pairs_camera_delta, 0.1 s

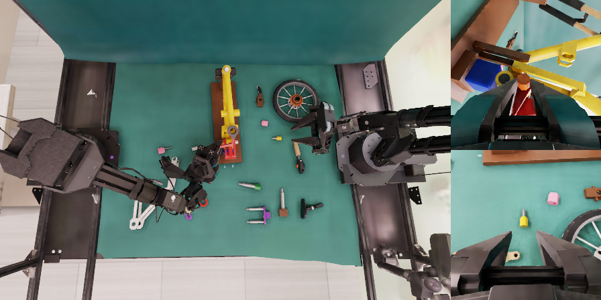R 232 -51 775, -77 14 63, 0 -98 21, 32. L -20 -14 696, 43 -78 46, 0 -51 -86, 15. Camera 793, 2 -22 -97

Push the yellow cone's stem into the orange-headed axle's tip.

R: position x=-9 y=+2 z=+9 rotation rx=-0.6 ry=+2.1 rz=+0.0 grip=+1 | L: position x=+0 y=+0 z=+0 rotation rx=+0.0 ry=-0.1 rz=-0.1 grip=-15
